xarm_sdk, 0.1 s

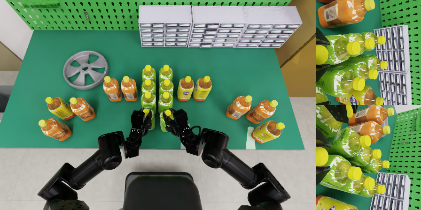R 452 -27 208, 79 42 -45, 48 -88 0, 31. L 454 80 212, 88 -17 -44, -19 -98 -1, 30. Camera 151 5 1034, 38 2 -92, 3 -100 -1
right.set_servo_cartesian([452.5, -27.3, 208.0, 179.5, -63.1, 28.9])
right.set_gripper_position(251)
left.set_servo_cartesian([453.7, 79.6, 212.3, -178.7, -63.8, -12.1])
left.set_gripper_position(250)

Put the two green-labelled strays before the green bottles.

right.set_servo_cartesian([457.1, -22.9, 214.9, 179.8, -64.8, 28.5])
right.set_gripper_position(0)
left.set_servo_cartesian([458.5, 75.4, 217.0, -180.1, -65.1, -10.6])
left.set_gripper_position(0)
